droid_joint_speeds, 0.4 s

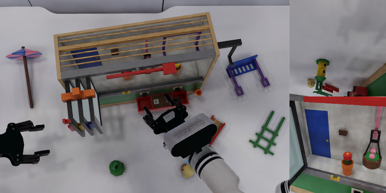R joints 49 98 -7 96 -34 -64 -59, 365 -29 112, 73 44 -51, 52 -86 0, 53. L joints -40 -73 35 -42 129 83 153, 281 240 142, 21 -84 -50, 95 30 -10, 54. Camera 156 4 868, 30 0 -96, -1 -100 0

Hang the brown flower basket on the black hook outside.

[0.05, 0.08, 0.21, -0.05, 0.23, -0.11, -0.13, 0.02, 0.00, 0.00, 0.00, 0.00, 0.00, 0.00, 0.00, 0.01]
